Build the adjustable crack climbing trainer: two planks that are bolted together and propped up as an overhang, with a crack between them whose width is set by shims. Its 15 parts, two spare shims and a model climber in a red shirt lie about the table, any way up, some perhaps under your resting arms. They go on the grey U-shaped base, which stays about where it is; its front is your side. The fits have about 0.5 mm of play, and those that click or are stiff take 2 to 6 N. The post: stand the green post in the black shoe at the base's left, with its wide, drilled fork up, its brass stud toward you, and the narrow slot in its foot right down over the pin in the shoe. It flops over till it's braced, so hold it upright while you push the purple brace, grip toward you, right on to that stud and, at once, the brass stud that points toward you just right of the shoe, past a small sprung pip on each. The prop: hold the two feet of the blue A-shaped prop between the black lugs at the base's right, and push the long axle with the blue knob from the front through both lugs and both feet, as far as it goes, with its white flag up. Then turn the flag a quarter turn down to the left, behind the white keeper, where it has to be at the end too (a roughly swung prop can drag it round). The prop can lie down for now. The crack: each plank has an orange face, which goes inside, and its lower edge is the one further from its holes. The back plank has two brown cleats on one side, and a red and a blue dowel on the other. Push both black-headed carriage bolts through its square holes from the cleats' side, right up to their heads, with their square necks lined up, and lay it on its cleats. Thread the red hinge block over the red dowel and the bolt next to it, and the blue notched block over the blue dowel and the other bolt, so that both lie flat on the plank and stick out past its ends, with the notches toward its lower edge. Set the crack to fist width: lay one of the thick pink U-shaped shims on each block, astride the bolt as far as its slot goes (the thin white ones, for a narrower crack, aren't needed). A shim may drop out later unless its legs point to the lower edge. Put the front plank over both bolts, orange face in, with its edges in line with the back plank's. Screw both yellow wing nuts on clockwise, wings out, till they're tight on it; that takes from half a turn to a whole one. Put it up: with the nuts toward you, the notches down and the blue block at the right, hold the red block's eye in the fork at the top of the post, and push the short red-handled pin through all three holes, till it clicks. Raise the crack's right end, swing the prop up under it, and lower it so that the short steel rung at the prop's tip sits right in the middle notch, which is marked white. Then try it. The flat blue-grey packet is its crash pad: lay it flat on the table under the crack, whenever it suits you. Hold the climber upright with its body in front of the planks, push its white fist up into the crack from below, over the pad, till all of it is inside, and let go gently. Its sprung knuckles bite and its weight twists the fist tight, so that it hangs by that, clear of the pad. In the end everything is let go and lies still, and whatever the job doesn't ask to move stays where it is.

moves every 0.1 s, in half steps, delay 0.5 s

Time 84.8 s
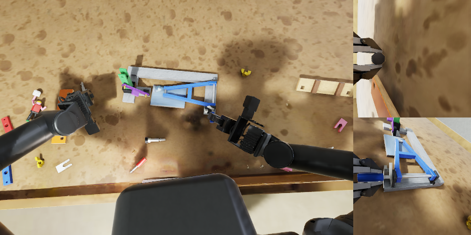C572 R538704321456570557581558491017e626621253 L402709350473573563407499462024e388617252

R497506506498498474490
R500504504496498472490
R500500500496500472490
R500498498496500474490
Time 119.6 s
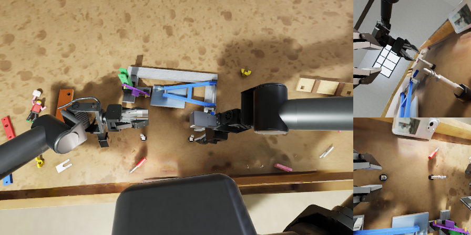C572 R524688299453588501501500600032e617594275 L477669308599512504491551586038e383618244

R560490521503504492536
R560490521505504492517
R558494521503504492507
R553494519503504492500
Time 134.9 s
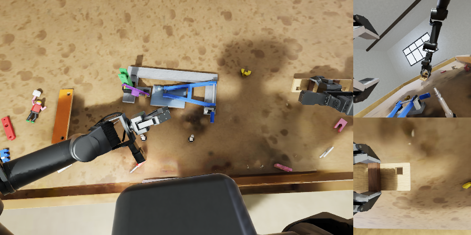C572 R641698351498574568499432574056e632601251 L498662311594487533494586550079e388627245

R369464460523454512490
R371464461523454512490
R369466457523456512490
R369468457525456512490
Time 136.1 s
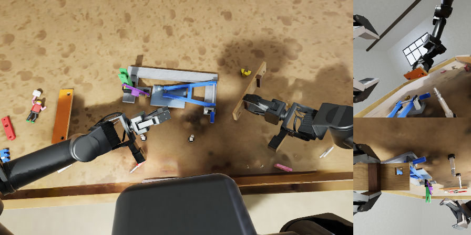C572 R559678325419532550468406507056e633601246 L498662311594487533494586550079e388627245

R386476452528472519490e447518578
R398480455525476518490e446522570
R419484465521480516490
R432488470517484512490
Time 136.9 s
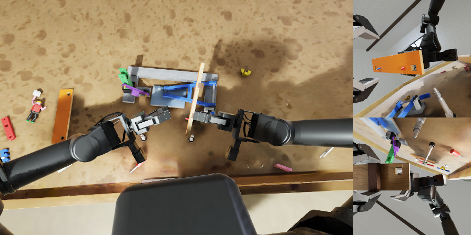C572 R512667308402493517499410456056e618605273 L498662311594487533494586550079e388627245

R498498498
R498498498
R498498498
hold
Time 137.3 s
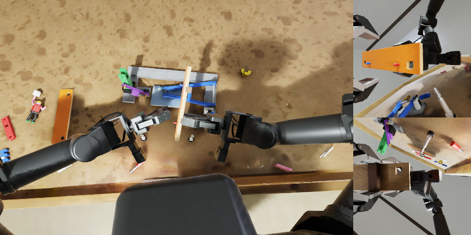C572 R506665306402488513504413450056e613608277 L498662311594487533494586550079e388627245

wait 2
L510498505
L519496510
L529494513
L533494515498500500500
L533494515
L531494513
L527496510
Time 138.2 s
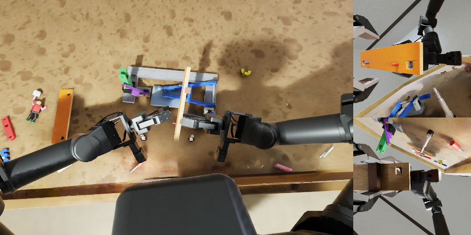C572 R506665306402487512505414450056e613608277 L499661312594487533495586550079e389628246

L523496510
L511498507
L502498504
L498500502500500500462
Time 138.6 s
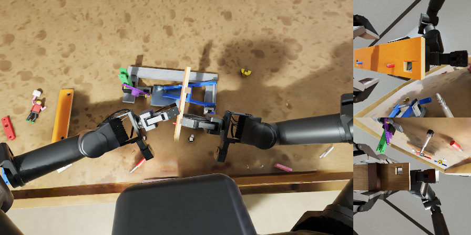C572 R506665306402487512505414450056e613608277 L505660314594487533495587549079e392629249

L500500502500500500462
L500500502500500500473
L500500502500500500486
L500500502500500500486
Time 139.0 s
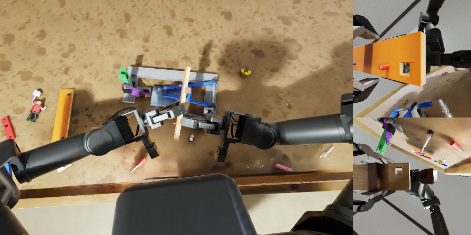C572 R506665306402487512505414450056e613608277 L509660315594487532495587549079e394630252

L500500502500500500486
hold
hold
hold
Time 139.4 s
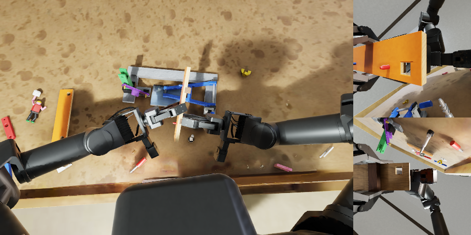C572 R506665306402487512505414450056e613608277 L509660316594487532495587550056e394630252

hold
hold
hold
R500500500500500500516
R500500500500500500516
R500500500500500500513
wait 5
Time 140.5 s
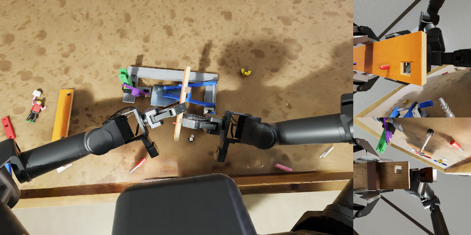C572 R505665306402487512505414450069e613608277 L509660316594487532495587550056e394630252

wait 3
R512502499
R522504498
R540506497
R549506496
R575508496 L498500498503500506490
R595510498 L496502496507500513490
R610508510 L491504491512502523490
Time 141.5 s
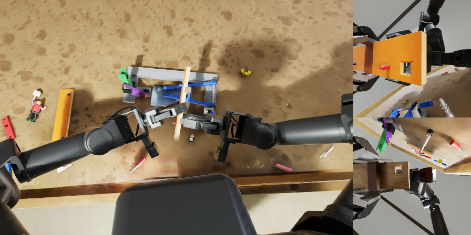C572 R507665305402487512505414450071e615608276 L509660316594487532495587550056e394630252

R613502514 L489506487515504531490
R597500516 L487506485517504532490
R579500515 L487506485517506530490
R553500509 L487510485514508527490
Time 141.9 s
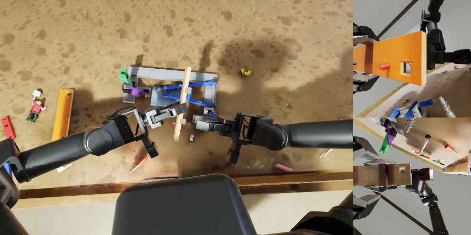C572 R518666304402487511506414450071e619606271 L509660316594489532492586551056e394629252

R538500505 L487510489514506525490
R520500502 L489512489514506523490
R508500501 L489512487512508523490
L489512487512508521490
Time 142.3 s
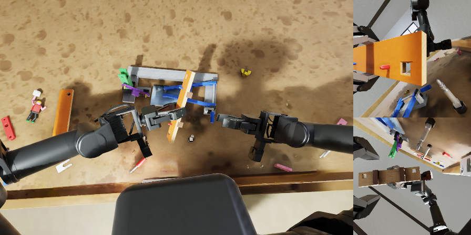C572 R539667306402487511506413450071e626603263 L507661313595506530476576561056e390624251

L491510489512508519490
L491514489510508519490
L491514489510508519490
L489514489508508519490
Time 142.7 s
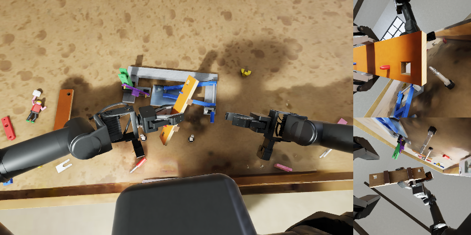C572 R545667307402487512505414450071e627603260 L505664310594522526466562570056e388619251

L491514489508508519490
L491514491510508519490
L491514489509510517490
L491514489507510517490
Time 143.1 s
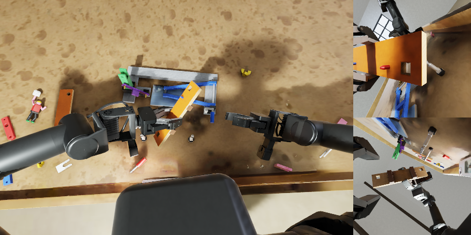C572 R545667307402487512505414450071e627603260 L503667308592532523463552577056e387615251

L493514489509510517490
L493514489509510517490e502498504
L493516489509512517490e504498504
L493514491509512515490
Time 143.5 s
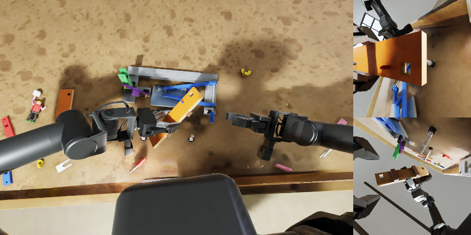C572 R545667307402487512505414450071e627603260 L501670306588543520461541582056e386613252

L493516487507512517490
L491518487506514519490
L493518487509514517490
L491520487508516519490
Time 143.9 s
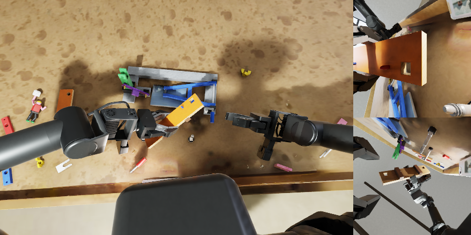C572 R545667307402487512505414450071e627603260 L499673304583552517463531587056e387611253

L491524485508516521490
L491524487510518521490
L489526483508522523490
L488530481508526525490
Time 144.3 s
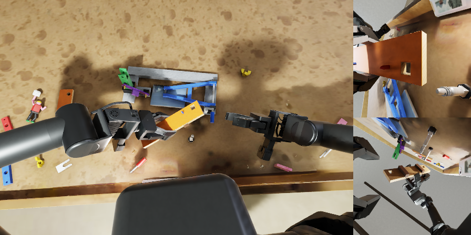C572 R545667307402487512505414450071e627603260 L497676302578561513468521592056e388609255

L487534483510528527490
L487534483508526527490
L491530485506524525490
L495522490505518516490
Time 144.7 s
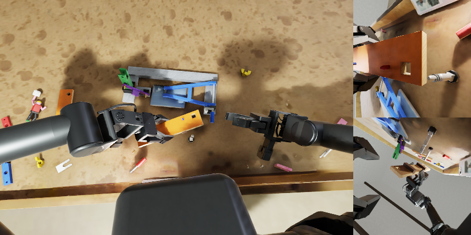C572 R545667307402487512505414450071e627603260 L495681299569572508477511597056e390607259

L495514494503512510490
L494508495499506506490
L498504498
L498504500
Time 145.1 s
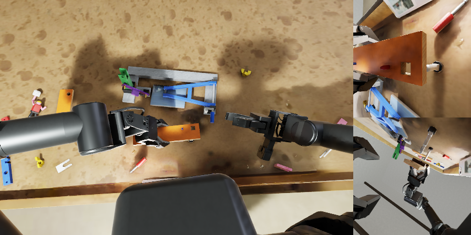C572 R545667307402487512505414450071e627603260 L492687296555583501495502600056e395604264

L496504500
L496504500
L498504500
hold
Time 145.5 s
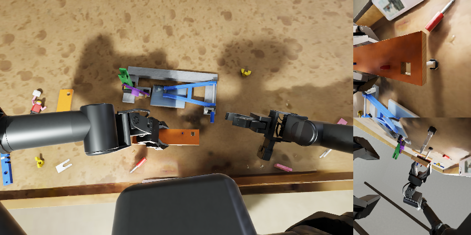C572 R545667307402487512505414450071e627603260 L492690295550586499503500600056e398602267

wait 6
L500508500
L504514498
L504514498
L504510500
L502510500
L502510500
L502512500
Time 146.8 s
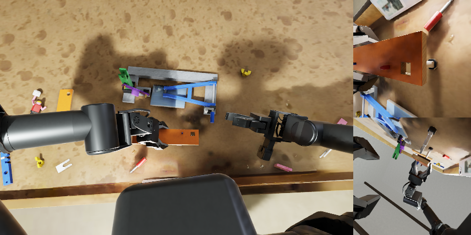C572 R545667307402487512505414450071e627603260 L492691295549587498502501600056e398603268

L502512500
L502516500
L502518500
L502518500
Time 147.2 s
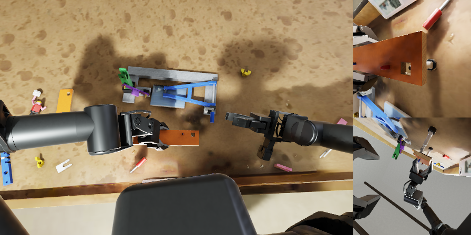C572 R545667307402487512505414450071e627603260 L492693295549587498502501600056e399604268

L502518500
L500518500
L500518498
L502520500
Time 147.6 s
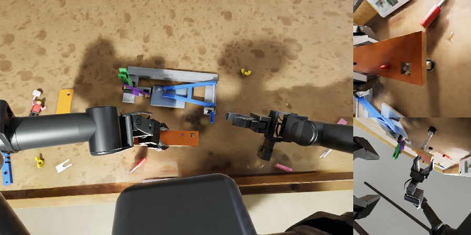C572 R545667307402487512505414450071e627603260 L492696295550587498502500600056e400606268

L502520500
L502518500
L502518500
L502518500
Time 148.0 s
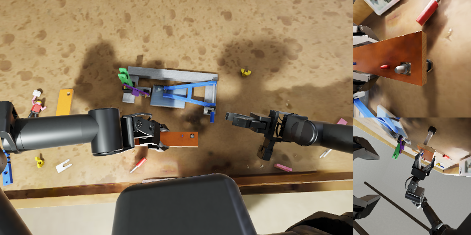C572 R545667307402487512505414450071e627603260 L492700295549587498502500600056e400608269

L500520498
L500520500
L500518500
L502510500
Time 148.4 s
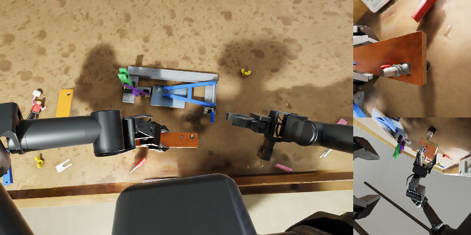C572 R545667307402487512505414450071e627603260 L492704295550587498503501600056e401610269

L502510498
L502510500
L502510500
L500512498
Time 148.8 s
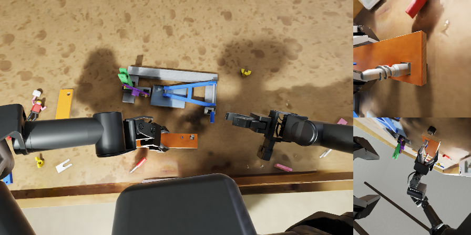C572 R545667307402487512505414450071e627603260 L492708295550587498502500600056e402612269

L496514496
L496516496
L494518495
L496512496
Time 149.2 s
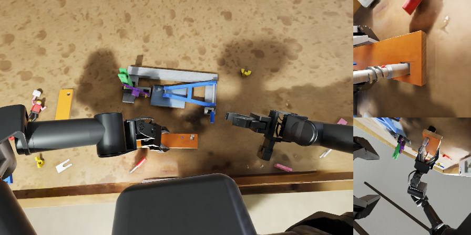C572 R545667307402487512505414450071e627603260 L493709295550587499503500600056e402613269

L497508494
L497508494
L496508496
L496508496
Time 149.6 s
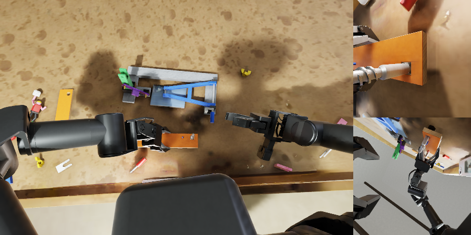C572 R545667307402487512505414450071e627603260 L493711296550586499502500600056e403614269

L497508494
L500500500
hold
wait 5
L500500500500500500514
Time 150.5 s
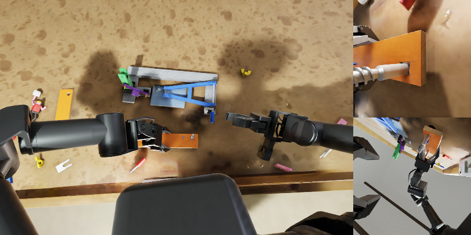C572 R545667307402487512505414450071e627603260 L493711296550587499503500600056e403614269

L500500500500500498514
L500500500500500498511
hold
hold
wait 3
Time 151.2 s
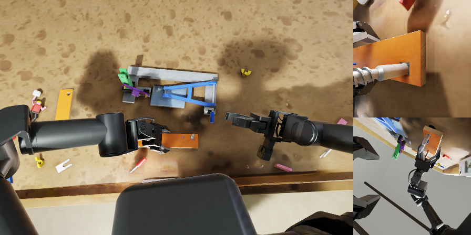C572 R545667307402487512505414450071e627603260 L493711296550587498503500600067e403614269

hold
hold
hold
L496486500
L492474499
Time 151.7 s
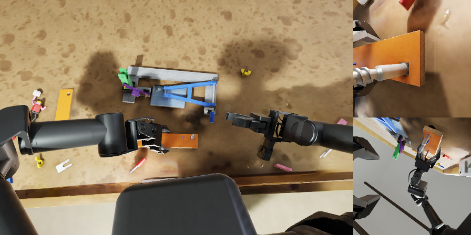C572 R545667307402487512505414450071e627603260 L493711296550586498503500600068e403614269

L486454503
L484440505
L473446510502492504500
L463460509499486506500
L443472509497478508481
L425480510495468512481
L411484510493464513487
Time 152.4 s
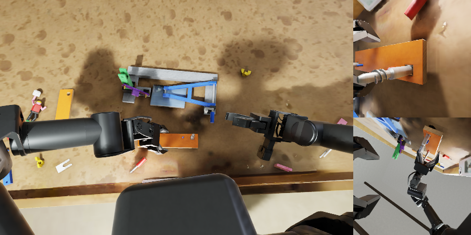C572 R545667307402487512505414450071e627603260 L491705295551586498503501600068e400611268

L407484512495464512500
L404486514497464510500
L409488510497466510500
L415490511497468508500
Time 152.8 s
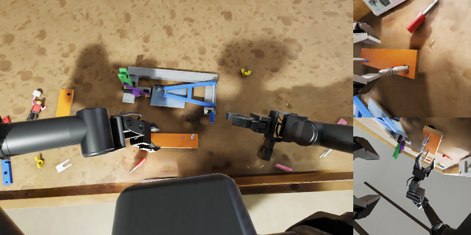C572 R545667307402487512505414450071e627603260 L479698295545589502486504599053e393605262

L419490509497472508500
L421492509499472508500
L427490510499474506500e478502456
L427492508499476506500
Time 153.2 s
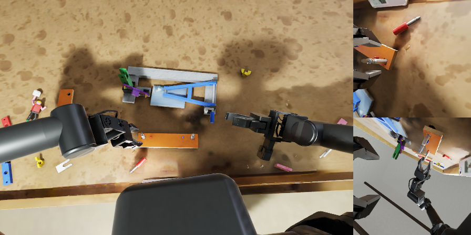C572 R545667307402487512505414450071e627603260 L463696297537592508464506593050e386602254

L429496506500474504500
L431496504500476504500
L433496504500478504500
L441496507500480504500
